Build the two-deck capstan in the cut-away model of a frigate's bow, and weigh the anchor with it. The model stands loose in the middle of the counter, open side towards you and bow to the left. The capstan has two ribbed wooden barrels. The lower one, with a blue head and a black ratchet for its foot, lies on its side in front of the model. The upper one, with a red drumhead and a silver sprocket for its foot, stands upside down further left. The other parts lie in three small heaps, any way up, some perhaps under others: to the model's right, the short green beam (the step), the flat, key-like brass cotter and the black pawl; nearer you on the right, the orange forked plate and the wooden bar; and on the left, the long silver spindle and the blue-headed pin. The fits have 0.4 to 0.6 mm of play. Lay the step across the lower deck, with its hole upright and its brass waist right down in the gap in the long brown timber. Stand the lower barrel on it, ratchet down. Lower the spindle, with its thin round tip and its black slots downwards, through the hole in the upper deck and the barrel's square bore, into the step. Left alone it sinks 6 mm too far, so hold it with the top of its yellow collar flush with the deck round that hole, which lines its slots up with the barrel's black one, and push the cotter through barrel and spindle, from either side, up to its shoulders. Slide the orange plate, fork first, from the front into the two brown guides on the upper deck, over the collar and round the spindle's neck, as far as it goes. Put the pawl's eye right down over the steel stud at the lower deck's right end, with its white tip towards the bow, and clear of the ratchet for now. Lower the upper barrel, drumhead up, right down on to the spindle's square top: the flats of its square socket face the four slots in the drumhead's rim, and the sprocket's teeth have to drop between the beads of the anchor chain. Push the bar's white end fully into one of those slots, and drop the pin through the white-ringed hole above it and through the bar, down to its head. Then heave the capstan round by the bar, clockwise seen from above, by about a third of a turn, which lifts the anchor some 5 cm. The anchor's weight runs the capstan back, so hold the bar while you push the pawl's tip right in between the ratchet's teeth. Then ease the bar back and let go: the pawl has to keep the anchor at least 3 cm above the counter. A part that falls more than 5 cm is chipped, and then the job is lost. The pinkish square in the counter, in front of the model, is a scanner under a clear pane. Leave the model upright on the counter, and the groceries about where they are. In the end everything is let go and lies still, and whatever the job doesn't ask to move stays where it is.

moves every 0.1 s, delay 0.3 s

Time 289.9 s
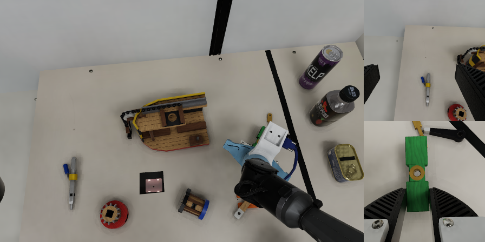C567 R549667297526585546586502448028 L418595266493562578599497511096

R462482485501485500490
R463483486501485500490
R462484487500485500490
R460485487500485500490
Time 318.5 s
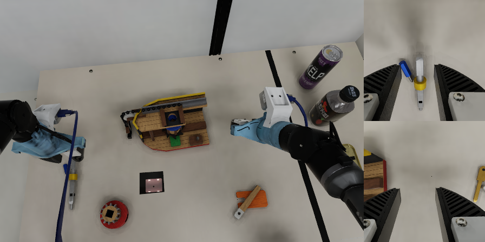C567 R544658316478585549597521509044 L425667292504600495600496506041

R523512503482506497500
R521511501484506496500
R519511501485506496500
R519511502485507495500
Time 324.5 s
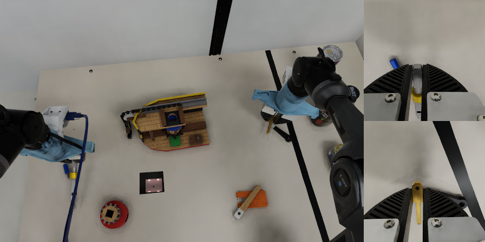C567 R565670322500600502594500465013 L430664292499600504600501504012

R489488485500518500490 L527464508520503500490
R491489487500516500490 L523469507517502500490
R490490488500517500490 L525466508518503499490
R489490488500518500490 L527464508519504498490
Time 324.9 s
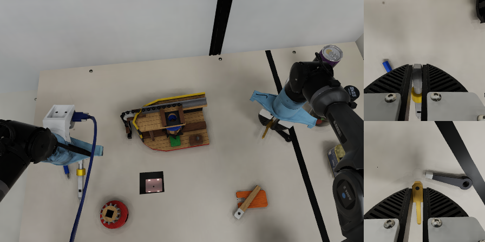C567 R563669318500600500586500449013 L437657292497598520600503499012

R490491490500516500490 L524467507517503498490
R490491491500517500490 L527464508518504497490
R489491491501518500490 L529462508519504496490
R490492492501516500490 L525466507517504496490
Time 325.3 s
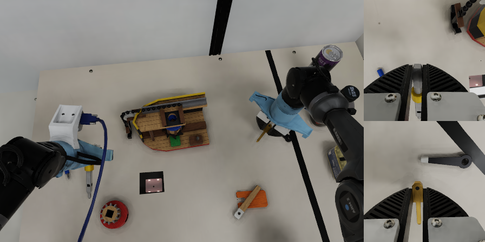C567 R560668314500600499575500434013 L445649294498593537600504495012

R489493493501517500490 L527463508518504496490
R489493495501518500490 L529461508519505495490
R490493497501516500490 L526464507517504495490
R489494497501517500490 L528462508518505494490
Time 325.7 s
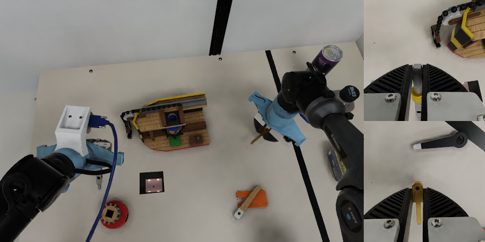C567 R557667311500600499563499422013 L452641295501585552599504490012

R488495498501519500490 L530459508519505494490
R490495498501516500490 L526463507516505494490
R489496499501517500490 L527461507517506493490
R488497500501519500490 L530459508518507493490
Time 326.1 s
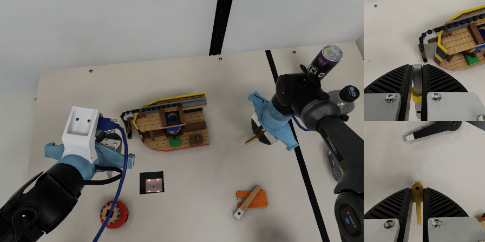C567 R554668310500600498548498412013 L460634297506576565599504485012

R489497501501516500490 L526463507516506493490
R488498502501517500490 L528462508517507493490
R487500503501519500490 L531460509518508493490
R489500503500516500490 L525466507515507494490
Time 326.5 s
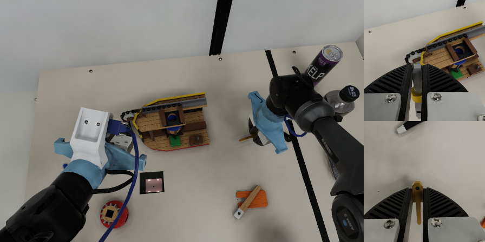C567 R551668310500600499530499405013 L469626300514564576598504479012

R488502505500518500490 L527465510515510493490
R486503507500520500490 L529466513516512493490
R486510509501521500490 L532467516515516493490
R486516510501519500490 L531469519514518493490
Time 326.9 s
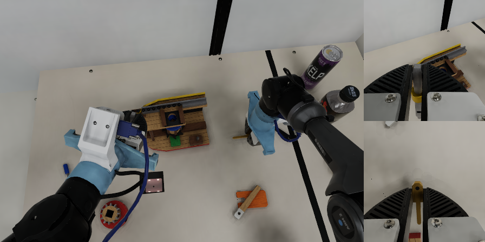C567 R548669310500600499513499401013 L477617302524550584596503471012

R490517508501512500490 L527476520511520493490
R494515505501506500490 L524479520509522493490
R497507502 L521484519507518493490
R498502500 L518488517505513494490
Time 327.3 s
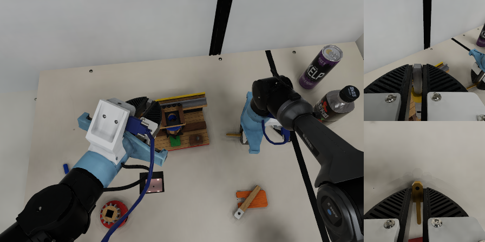C567 R545674312500600499492499400013 L486612307541536584589503455012

R498499498 L515490516504508495490
R498499498 L512489514504505495490
R498499497 L508489511503503496490
R499499498 L505490508503501496490
